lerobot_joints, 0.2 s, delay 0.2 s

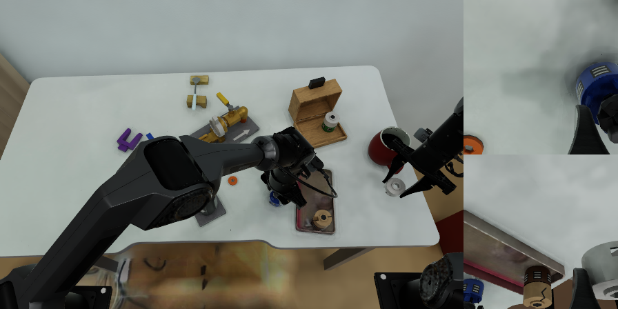R joints -26 118 -55 14 55 15, 234 -360 112, -25 35 -91, -81 -59 0, 40. L joints -57 147 -107 2 54 -3, 250 -100 53, 0 0 -100, -83 -56 0, 38. Camera -10 0 728, 48 2 -87, -3 -100 -3
{"right_j1.pos": -25.6, "right_j2.pos": 117.7, "right_j3.pos": -55.5, "right_j4.pos": 14.2, "right_j5.pos": 55.1, "right_j6.pos": 15.5, "right_grip.pos": 40, "left_j1.pos": -56.7, "left_j2.pos": 147.4, "left_j3.pos": -107.5, "left_j4.pos": 2.1, "left_j5.pos": 53.7, "left_j6.pos": -2.8, "left_grip.pos": 38}

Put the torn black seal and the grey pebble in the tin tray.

{"right_j1.pos": -25.6, "right_j2.pos": 117.7, "right_j3.pos": -55.5, "right_j4.pos": 14.2, "right_j5.pos": 55.1, "right_j6.pos": 15.5, "right_grip.pos": 0, "left_j1.pos": -56.7, "left_j2.pos": 147.4, "left_j3.pos": -107.4, "left_j4.pos": 2.1, "left_j5.pos": 53.7, "left_j6.pos": -2.8, "left_grip.pos": 34}
